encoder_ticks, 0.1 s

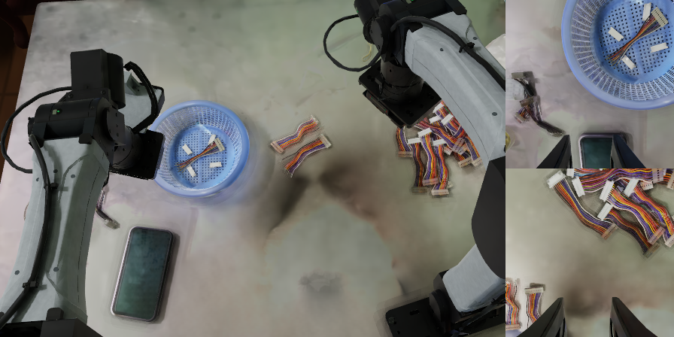R joints 0 96 79 -73 5 69, 300 -245 142, 1 -9 -100, -93 -36 2, 31. L joints -14 97 85 -63 -3 18, 357 151 166, 26 0 -97, -50 -85 -13, 28. Camera 2 -2 864, 37 -1 -93, -30 -95 -11
2052,3136,2952,1214,2108,2831,31,1890,3147,3014,1327,2009,2249,28

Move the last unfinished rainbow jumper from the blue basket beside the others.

2020,3092,2958,1194,2125,2775,32,1862,3205,3029,1344,2001,2297,27
